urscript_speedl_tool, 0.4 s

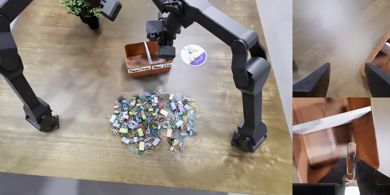R 62 534 458, -21 95 24, 1 -24 97, 7. L -142 430 527, 35 85 40, 75 0 -66, 38. Camera 678, 0 93 37, 100 0 0

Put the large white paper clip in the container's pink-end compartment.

speedl(in_tool([-0.011, -0.016, 0.053, 0.11, -0.09, 0.00]), a=5) # right
rq_move(255) # right
speedl(in_tool([0.000, 0.000, 0.000, 0.00, 0.00, 0.00]), a=5) # left
rq_move(140) # left
